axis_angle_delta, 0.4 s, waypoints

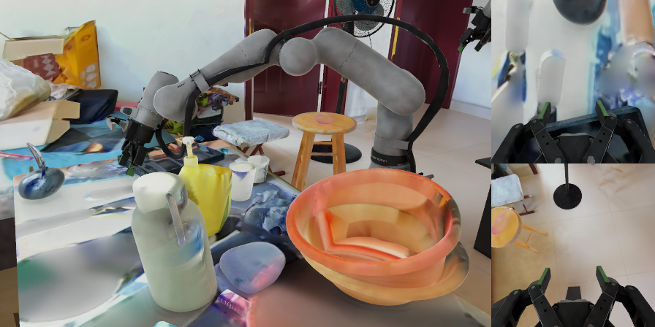R 349 -363 356, 48 0 -88, -3 -100 -1, 91. L 323 1104 40, -9 49 -87, 99 16 -1, 91. Camera -923 1180 564, 85 -35 -39, -37 -93 0

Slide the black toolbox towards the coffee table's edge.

left position: 1.6 -5.4 -1.2; rotation: -0.87 -0.32 -0.38 3.8; gripper: 9.1
